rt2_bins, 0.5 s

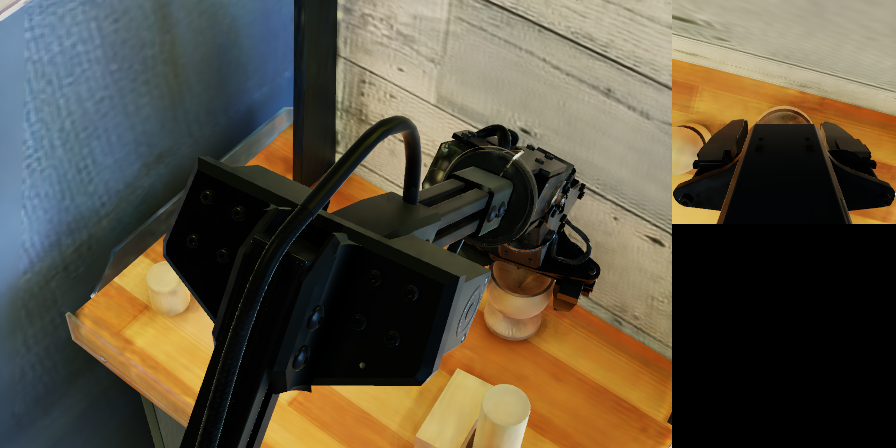R 443 81 52, 32 9 -94, 29 -96 0, 56. Camera 13 -121 671, 48 41 -78, 66 -75 0

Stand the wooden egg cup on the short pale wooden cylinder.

0 128 128 121 128 127 129 91
